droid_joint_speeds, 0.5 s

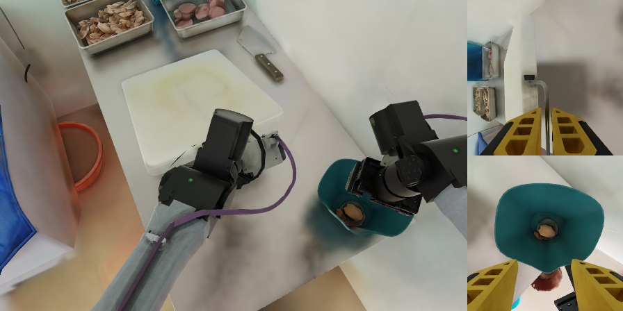R joints 6 82 76 -71 9 35, 286 -226 180, 22 -14 -96, -50 -86 1, 56. L joints -29 90 74 -30 -5 54, 392 33 201, 65 -25 -72, -76 -25 -60, 7. Camera 90 68 750, 47 -5 -88, -11 -99 0

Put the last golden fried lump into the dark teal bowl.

[0.00, -0.01, 0.00, 0.00, 0.00, 0.01, 0.39, -0.01, 0.07, -0.21, 0.20, 0.09, -0.05, 1.00]
